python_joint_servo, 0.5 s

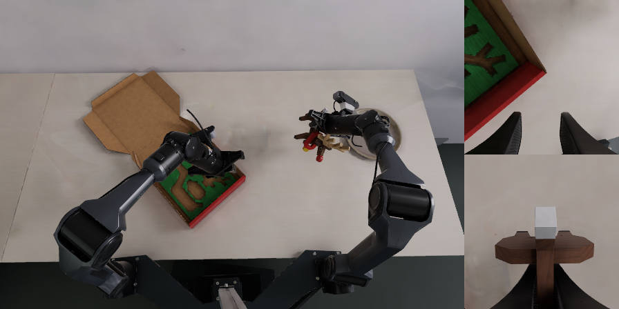R joints -19 108 -71 40 42 -15, 441 -292 110, 43 37 -82, -26 -83 -50, 10. L joints -37 104 -77 -28 55 -31, 276 -4 158, 2 -44 -90, 13 -89 44, 31. Camera 7 -11 956, 37 -1 -93, -2 -100 0
right.servo_j([-0.333, 1.891, -1.240, 0.698, 0.734, -0.270])
right.gripper.move(0.010)
left.servo_j([-0.653, 1.814, -1.341, -0.490, 0.952, -0.540])
left.gripper.move(0.031)

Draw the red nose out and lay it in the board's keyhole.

right.servo_j([-0.207, 1.867, -1.117, 1.040, 0.664, -0.496])
right.gripper.move(0.000)
left.servo_j([-0.663, 1.899, -1.461, -0.651, 0.955, -0.279])
left.gripper.move(0.032)
